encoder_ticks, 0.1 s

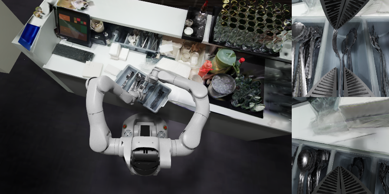R joints 22 -30 -109 -92 165 -1 -58, 604 -28 124, 31 11 -94, -33 -92 -22, 0. L joints -52 10 157 -124 -144 -17 25, 498 24 83, 46 -23 -86, -50 -86 -4, 14. Camera -49 8 1393, 37 -1 -93, 2 -100 1
2303,1702,808,1000,3931,2033,1385,0,1457,2163,3838,634,412,1852,2331,14

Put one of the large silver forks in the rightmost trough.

2303,1701,809,997,3932,2033,1386,0,1481,2177,3834,670,426,1879,2313,14
